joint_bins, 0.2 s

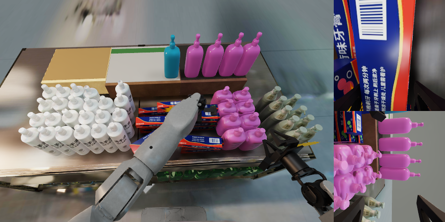R joints 50 -47 -9 125 47 -4 -4, 392 -336 351, 93 26 -25, 26 0 97, 65. L joints 24 3 -42 -73 -65 35 71, 589 -95 178, 25 -12 -96, -97 4 -26, 62. Torso joints -39. Base. Head 0 58. Camera 161 61 934, 52 -2 -85, -2 -100 1

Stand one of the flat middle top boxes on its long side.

128 130 128 128 128 129 129 186 127 127 128 130 128 127 126 180 128 128 128 128 128 128
